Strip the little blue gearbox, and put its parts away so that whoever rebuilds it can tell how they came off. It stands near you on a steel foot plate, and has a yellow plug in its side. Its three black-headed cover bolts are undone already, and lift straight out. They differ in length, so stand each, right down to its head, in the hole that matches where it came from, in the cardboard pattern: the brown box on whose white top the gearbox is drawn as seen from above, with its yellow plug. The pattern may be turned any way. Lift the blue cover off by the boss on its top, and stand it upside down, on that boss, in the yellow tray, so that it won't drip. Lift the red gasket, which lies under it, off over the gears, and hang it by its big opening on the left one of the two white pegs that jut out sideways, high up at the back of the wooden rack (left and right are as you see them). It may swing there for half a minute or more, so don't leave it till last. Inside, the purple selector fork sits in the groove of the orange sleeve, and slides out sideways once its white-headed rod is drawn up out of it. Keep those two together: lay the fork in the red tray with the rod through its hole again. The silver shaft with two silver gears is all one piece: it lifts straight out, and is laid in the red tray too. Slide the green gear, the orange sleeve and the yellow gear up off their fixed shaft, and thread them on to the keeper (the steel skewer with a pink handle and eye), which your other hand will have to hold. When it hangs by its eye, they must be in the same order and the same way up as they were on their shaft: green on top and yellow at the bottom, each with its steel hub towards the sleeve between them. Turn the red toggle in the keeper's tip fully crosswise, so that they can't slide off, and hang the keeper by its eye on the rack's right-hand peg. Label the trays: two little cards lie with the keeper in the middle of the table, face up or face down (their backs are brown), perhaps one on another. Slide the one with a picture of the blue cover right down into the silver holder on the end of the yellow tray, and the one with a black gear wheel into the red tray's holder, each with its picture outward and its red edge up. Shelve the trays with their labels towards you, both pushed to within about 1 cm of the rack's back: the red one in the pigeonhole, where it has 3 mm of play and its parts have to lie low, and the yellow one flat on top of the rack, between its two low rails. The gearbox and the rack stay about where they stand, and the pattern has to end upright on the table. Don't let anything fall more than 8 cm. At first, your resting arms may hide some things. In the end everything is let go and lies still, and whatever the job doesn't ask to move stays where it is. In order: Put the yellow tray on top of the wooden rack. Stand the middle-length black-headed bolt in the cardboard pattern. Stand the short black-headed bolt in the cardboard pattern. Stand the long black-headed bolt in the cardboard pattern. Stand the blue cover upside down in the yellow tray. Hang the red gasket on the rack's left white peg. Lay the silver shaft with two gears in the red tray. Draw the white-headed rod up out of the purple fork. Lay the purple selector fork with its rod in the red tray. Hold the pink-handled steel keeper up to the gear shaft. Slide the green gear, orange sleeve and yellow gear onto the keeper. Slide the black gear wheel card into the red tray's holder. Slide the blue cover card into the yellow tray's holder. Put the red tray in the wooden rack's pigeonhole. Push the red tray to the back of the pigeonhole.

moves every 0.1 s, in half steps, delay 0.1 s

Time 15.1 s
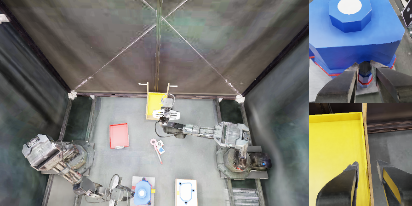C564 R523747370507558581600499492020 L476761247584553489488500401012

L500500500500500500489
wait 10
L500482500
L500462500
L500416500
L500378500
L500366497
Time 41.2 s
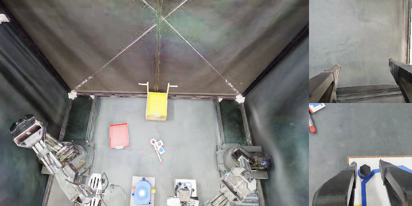C564 R538758262506556583600490499024 L443735250520598499494500400057

R464468513445486446500
R461484514438478446500
R459488513434472451500
R458488507431466459500
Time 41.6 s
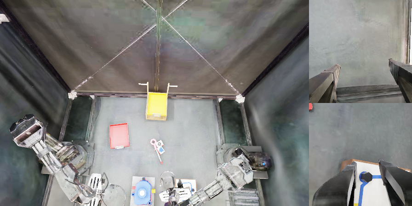C564 R533754266523575563588457519024 L443735250520598499494500400057

R457484506431462466500
R457486506429458472500
R457486509430454478500
R456488510430450485500
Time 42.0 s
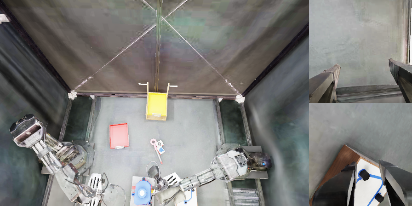C564 R526753268532588534565453560024 L443735250520598499494500400057

R455488508430448492500
R454494506431446498500
R455496508432444503500
R454494506433444509500
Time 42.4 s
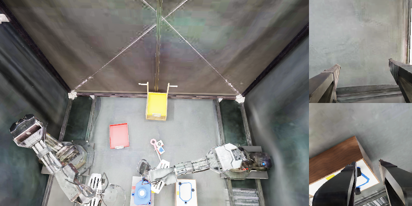C564 R520752271533594505534483593024 L443735250520598499494500400057

R453492508432444516500
R454492506435442523500
R453492508436444528500
R454492506439444535500
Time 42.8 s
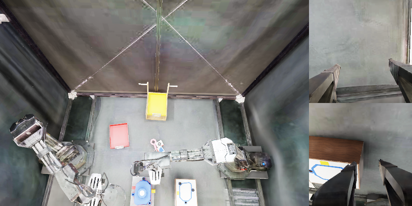C564 R513752274529593478496524597024 L443735250520598499494500400057

R453490508440446541500
R451488507442446547500
R453488508443448550500
R451488507446450555500
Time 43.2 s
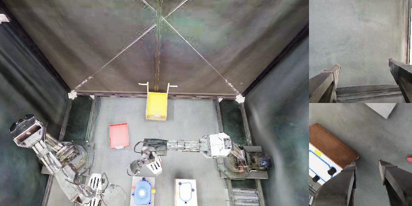C564 R506752276521586454454550573024 L443735250520598499494500400057

R453488508448452559500
R451486507449456565500
R450484509451460569500
R451484510456464572500
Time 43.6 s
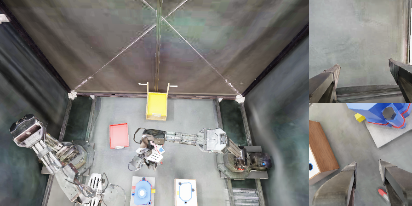C564 R499752278510574433418545536024 L443735250520598499494500400057

R450484511460466574500
R457494492467474567500
R462506471471480558500
R474512460480490535500
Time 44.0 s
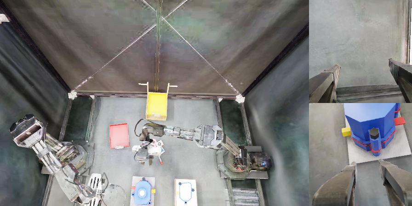C564 R491751280497559419401509510024 L443735250520598499494500400057

R487514459490496515500
R494506467495498504500
R497500473
R498498482
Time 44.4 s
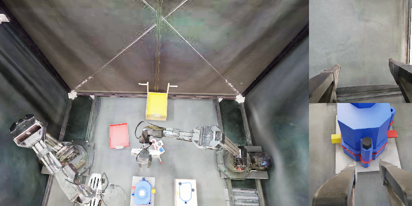C564 R489754276493555417400499507024 L443735250520598499494500400057

R498496486
R498496486
R499496487
R499498492
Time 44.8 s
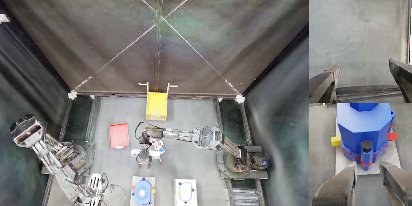C564 R489754275494554416400500507024 L443735250520598499494500400057

R501498496
hold
hold
hold
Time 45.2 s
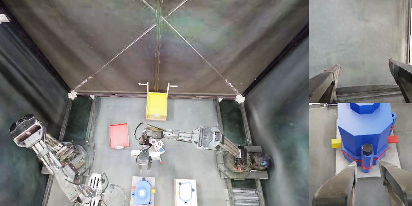C564 R489753274494553416400499507024 L443735250520598499494500400057

R497500493499498502500
R496504485
R495504479499496502500
R493506475
R493508475
R493508475
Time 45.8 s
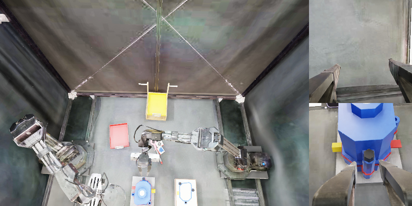C564 R489755271496552415400500505024 L443735250520598499494500400057

R493510478
R496514478
R500510486
R501508491
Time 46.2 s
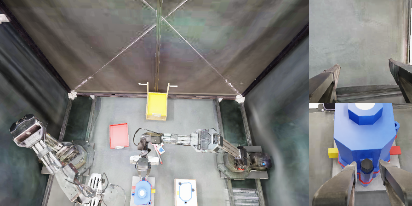C564 R488756267495553415400498505024 L443735250520598499494500400057

R502504497
R501504498
hold
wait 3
R500502500498500499476
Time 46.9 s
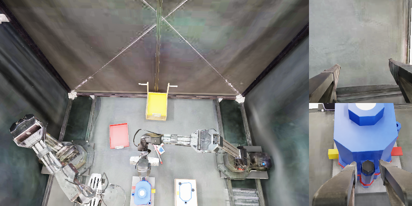C564 R488757266495553415400498505024 L443735250520598499494500400057

R501502498498500499476
R500500500500500500488
R499500502500500500489
R499500502500500500489
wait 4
R500482500
R500466500
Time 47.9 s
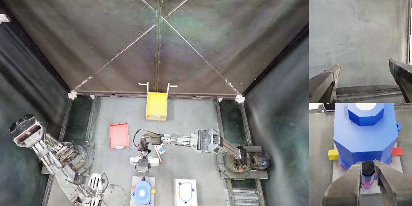C564 R488757266495552415400499505012 L443735250520598499494500400057

R499424502
R500386500
R500382500
R497402500501500506490
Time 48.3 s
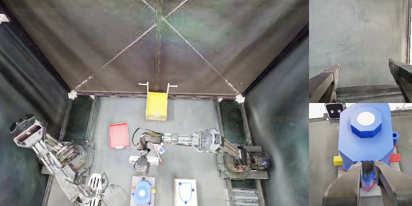C564 R488748266497552414400502505012 L443735250520598499494500400057

R511438495503494507490
R525460488503488507490
R558468473505472506490
R590474456508458506490
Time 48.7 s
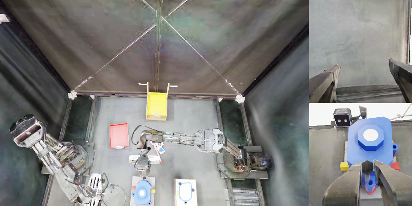C564 R491740266501552415400501500012 L443735250520598499494500400057

R619476442507442505490
R637478435505434506490
R645480434503426502490
R645482436502424501490
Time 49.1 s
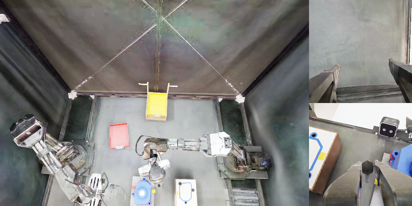C564 R511739256529555422407499465012 L443735250520598499494500400057

R646484439500420497490
R645486441498418496490
R616506447498436496490
R584526454498456496490
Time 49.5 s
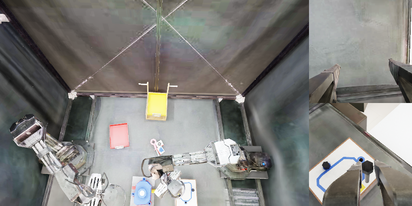C564 R535738244563554444434499425012 L443735250520598499494500400057

R544532472501480498490
R519528487501492498490
R507518497
R504510501
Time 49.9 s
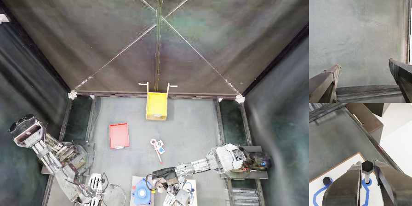C564 R543742239571553454446499416012 L443735250520598499494500400057

R503506502
R504504501
R503504502
R503506500
R503504500
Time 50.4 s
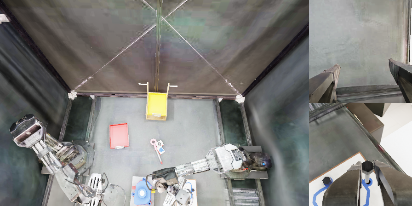C564 R544743239571553454446500416012 L443735250520598499494500400057

hold
hold
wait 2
R502508497
R503516492
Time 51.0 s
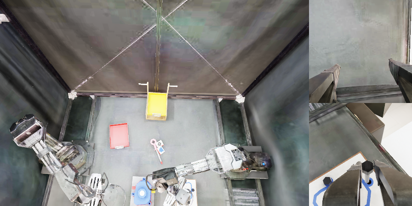C564 R544743239571553454446500416012 L443735250520598499494500400057

R504522491
R505520493
R501512496
R500506500
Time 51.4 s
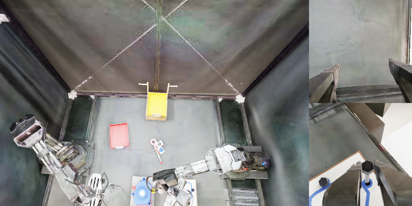C564 R544746237571553454446500416012 L443735250520598499494500400057

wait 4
R498500503
hold
hold
R499502502
R499506502
R499506502
R499508502
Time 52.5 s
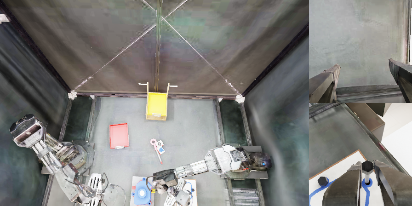C564 R544747237572553454446500416012 L443735250520598499494500400057

R499508502
R500508500
R499512502
R499516502
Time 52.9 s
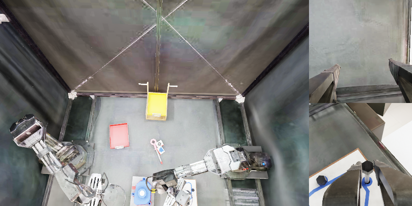C564 R544749237572553454446500416012 L443735250520598499494500400057

R500514500
R500516500
R502516501
R502514501
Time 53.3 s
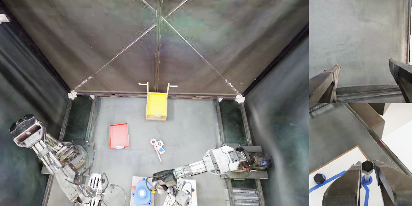C564 R544751237572553454446500416012 L443735250520598499494500400057

R500516500
R500516500
R500514500
R502514501
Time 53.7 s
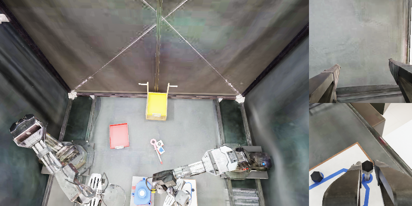C564 R544754237572553454446500416012 L443735250520598499494500400057

R502516501
R502516501
R502514501
R500516500
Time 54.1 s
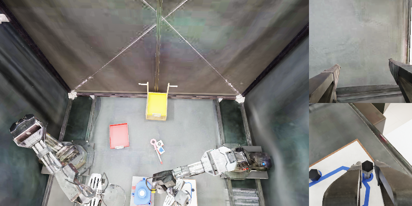C564 R544757237572553454446500416012 L443735250520598499494500400057

R500514500
R500516500
R502516501
R502514501
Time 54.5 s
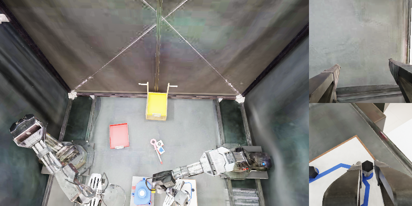C564 R544759237572553454446500416012 L443735250520598499494500400057

R500514500
R502516501
R502514501
R502510501
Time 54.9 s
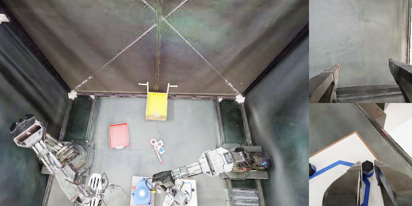C564 R544762237572553454446500416012 L443735250520598499494500400057

R500504500
hold
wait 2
R502500501500500500514
R502500501502500501513
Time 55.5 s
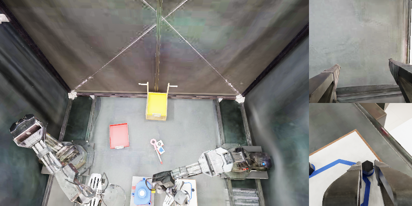C564 R544762237572553454446500416013 L443735250520598499494500400057

R500500500502500501510
hold
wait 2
R501480498
R500462500
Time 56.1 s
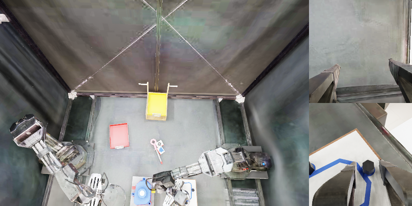C564 R544763237572553454446500416024 L443735250520598499494500400057

R505432521508522499500 L513502499502498501500
R507410539517542497500 L527502500
R510418566525568496500 L566502500503496502500
R512438584529584494500 L597502498502494504500
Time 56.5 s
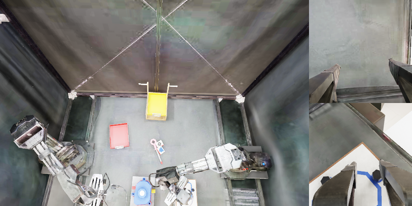C564 R546752241565555448434508425024 L446735250519598500494501400057

R515452586528592495500 L628504500500494503500
R514456584525594496500 L643504498
R515460579521592498500 L652504497497498498500
R512464577517590500500 L653502495496502495500
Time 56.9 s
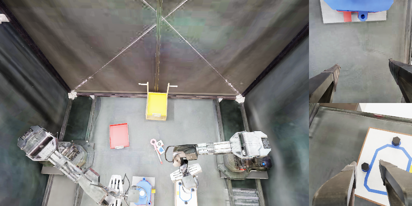C564 R549743256533565431406520474024 L467737249516599501496502400057

R508470565512578504500 L620520497495504494500
R506478553508564503500 L586536497496502492500
R503488537503544502500 L547536496496502495500
R500494524502530501500 L521524495
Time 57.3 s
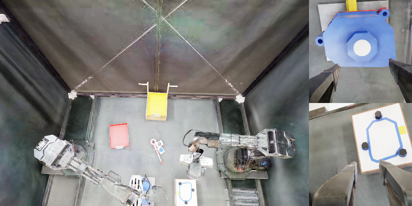C564 R552737267500571429403518518024 L486743249518598500495501400057

R497500515501518498500 L510508497
R494502508500510497500
R494504505500506497500 L500498503
R494504505 L499498504
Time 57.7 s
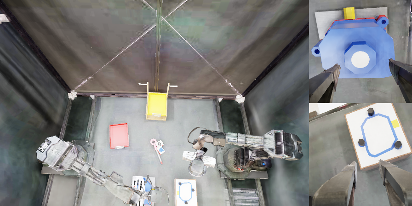C564 R552736269493571430405516527024 L488745248519598499494500400057

R495504504 L500496503
R495506507 L499498504
R495506504 L499498504
R496504502 L499496502
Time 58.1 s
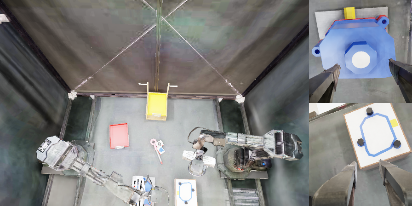C564 R552736270492572431405517528024 L488746248519598498494500400057

L500494500
L500496500
L500494500
L500496500
L500496500
L500496500
L500496500
L500496500
hold
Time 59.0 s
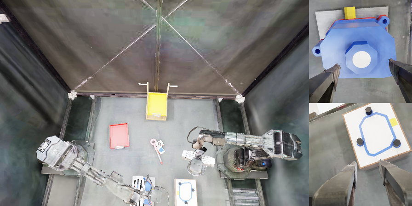C564 R552737270492571430406518529024 L488746248519598498494500400057

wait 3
L502514501502498497500
L504532505
L504540501
L503544500
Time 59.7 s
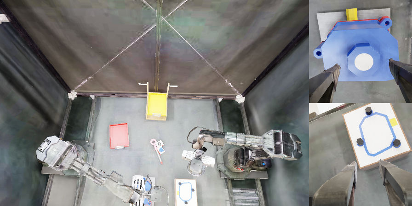C564 R552737270492571430406518529024 L488747249521598499494500400057

L500536500
L499530502
L497522500
L499522502
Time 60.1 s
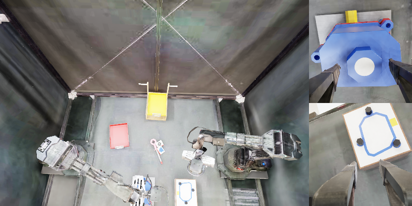C564 R552737270492571430406518529024 L488750249522598498494500400057

L497522500
L500520500
L500516500
L500508500
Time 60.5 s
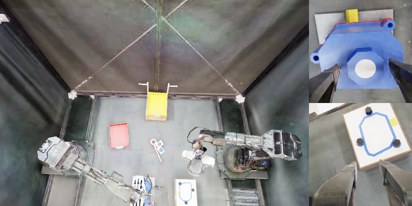C564 R552737270492571430406518529024 L488752249521598499494500400057

hold
hold
hold
L500500500501500498471
L500500500501500498471
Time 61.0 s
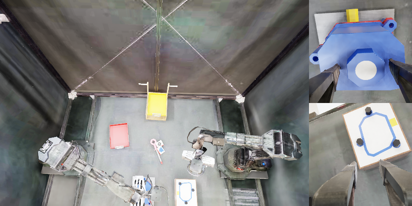C564 R552737270492571430406518529024 L488752249521598500495501400052

L498500499500500500482
L500500500500500500487
L498500499500500500487
L498500499500500500487
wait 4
R499500502502504504508 L500488500
R496498502505508506508 L500474500
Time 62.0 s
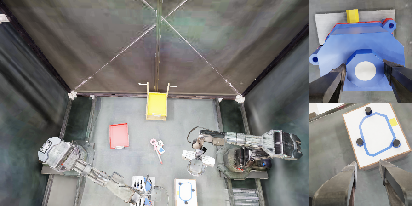C564 R552736270492571431406517529026 L488752249521598500495501400042

R490494507516524516505 L500444500
R486494510522534521500 L503412500
R478490514526548533500 L506396499
R474488516526558540500 L509390494496502492490
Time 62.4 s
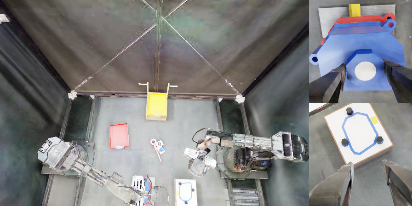C564 R549734272472576441411504546032 L487747249517598502496503400042

R468484521515564548500 L509412494496502492490
R464482523507566552500 L508430496496502492490
R460480528496566554500 L506446502494504488490
R459476527488562555500 L508454506493504483490
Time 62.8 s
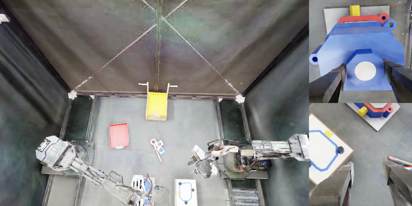C564 R543729276431565466440477577032 L488737249518598501496502400042

R457474533478558558500 L511454520486506468490
R455474532473552559500 L511458537481506457490
R457472533466546559500 L511450550478504445490
R456472530466536562500 L512448555476504437490
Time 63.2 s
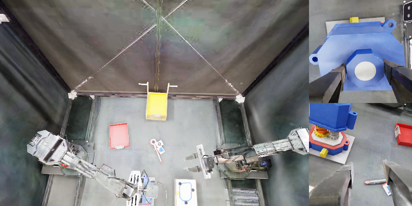C564 R535723282406531490483480596032 L489733252535594493493495400042

R460472526470524560500 L512448560482504431490
R465474522470518557500 L511450561486502429490
R471480516477510547500 L511452564489500429490
R477484511481506541500 L510454566491498430490
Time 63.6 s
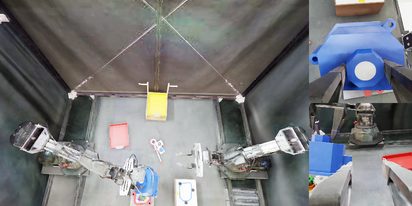C564 R527717287400495504504501600032 L490726263567572483488487402042

R485492507488502528500 L513456565493496437490
R496494502495500514500 L507470542499500453490
R497496500497498510500 L501478533500510466490
R498498499498498506500 L500484517502512472490
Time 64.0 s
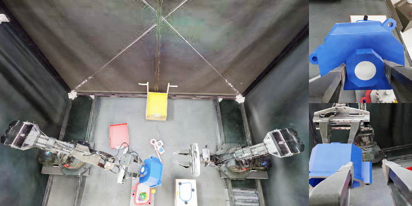C564 R525716289402481507505511599032 L492721273587545482487485402042

L504482515500504476490
R501498496 L504486512503492482490
R501498496 L506480536498484464490
R501498496 L507476559492480445490
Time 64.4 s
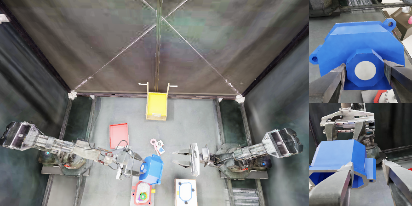C564 R525716289402480507505512599032 L491720276591534479480491402042

R501498496 L508474582491478433490
L509480595495480431490
L508488586502484438490
L505492577504486442490
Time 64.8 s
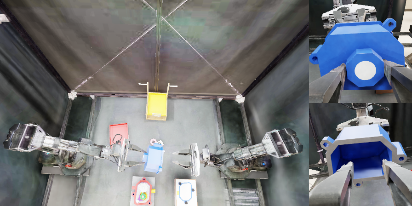C564 R525715289402479507504512599032 L492716289599497489488493401042

L502496560506486453490
L500500552507486463490
L500502534506490475490
L500500527504492483490
